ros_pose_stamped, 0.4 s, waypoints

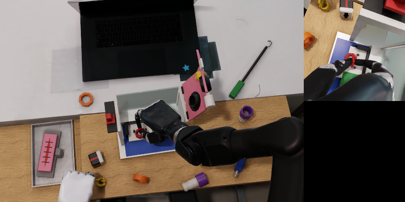R 448 33 86, -7 50 -86, 92 37 15, 0, tips 10 98 159, 10 127 172, -5 100 117, -19 108 113, -38 117 111. L 302 181 39, 14 8 -99, 93 -34 10, 26, tips 10 102 158, 11 154 161, 26 112 111, 34 109 111, 57 108 108. Camera 117 6 1117, 37 -1 -93, -3 -100 0
right_pose: {position: {x: 0.4476, y: 0.0330, z: 0.0857}, orientation: {x: -0.522, y: -0.812, z: -0.200, w: 0.169}}
right_gripper: {position: 0.0000}
right_thumb: {thumb_x: 0.0099, thumb_y: 0.0984, thumb_z: 0.1587}
right_index: {index_x: 0.0096, index_y: 0.1269, index_z: 0.1719}
right_middle: {middle_x: -0.0049, middle_y: 0.1005, middle_z: 0.1173}
right_ring: {ring_x: -0.0194, ring_y: 0.1083, ring_z: 0.1130}
right_little: {little_x: -0.0383, little_y: 0.1173, little_z: 0.1106}
left_pose: {position: {x: 0.3018, y: 0.1815, z: 0.0392}, orientation: {x: 0.815, y: 0.574, z: 0.078, w: 0.008}}
left_gripper: {position: 0.0258}
left_thumb: {thumb_x: 0.0103, thumb_y: 0.1020, thumb_z: 0.1581}
left_index: {index_x: 0.0113, index_y: 0.1536, index_z: 0.1612}
left_middle: {middle_x: 0.0258, middle_y: 0.1122, middle_z: 0.1109}
left_ring: {ring_x: 0.0342, ring_y: 0.1088, ring_z: 0.1107}
left_little: {little_x: 0.0574, little_y: 0.1078, little_z: 0.1076}

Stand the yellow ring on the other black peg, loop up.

right_pose: {position: {x: 0.4579, y: 0.0468, z: 0.0842}, orientation: {x: -0.520, y: -0.815, z: -0.201, w: 0.157}}
right_thumb: {thumb_x: 0.0100, thumb_y: 0.0985, thumb_z: 0.1586}
right_index: {index_x: 0.0096, index_y: 0.1271, index_z: 0.1720}
left_pose: {position: {x: 0.2998, y: 0.1793, z: 0.0382}, orientation: {x: 0.817, y: 0.573, z: 0.072, w: 0.010}}
left_gripper: {position: 0.0228}
left_index: {index_x: 0.0113, index_y: 0.1538, index_z: 0.1612}
